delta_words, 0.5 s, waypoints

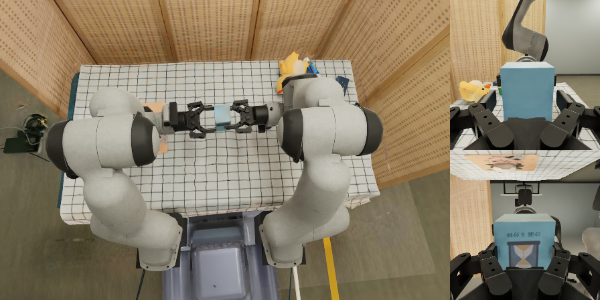R 20 958 454, -100 0 -10, 10 0 -100, 63. L -30 956 450, 99 -1 10, 10 0 -99, 85. Camera 1170, 1 95 32, 100 -1 0

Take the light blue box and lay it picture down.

R right 0 close 40 L right 18 away 1 tipaway 0 open 1
